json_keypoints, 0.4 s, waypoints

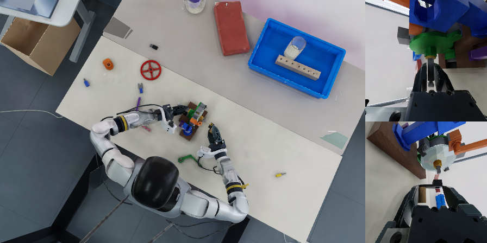R 294 -95 52, 74 65 -19, 34 -11 94, 48. L 324 38 77, 62 -74 -27, -32 7 -94, 12. Camera 49 -72 1468, 16 7 -98, 40 -91 0
{"right": {"points": [204.9, -172.7, 75.2, 282.1, -91.4, 20.4, 305.0, -98.8, 84.0]}, "left": {"points": [249.5, 126.4, 108.5, 318.7, 39.0, 61.4, 328.9, 36.6, 91.6]}}

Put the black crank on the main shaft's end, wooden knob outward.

{"right": {"points": [214.0, -163.3, 76.3, 295.9, -81.4, 42.5, 303.5, -83.1, 65.1]}, "left": {"points": [250.1, 126.0, 110.0, 321.8, 37.9, 70.1, 328.1, 36.7, 89.1]}}
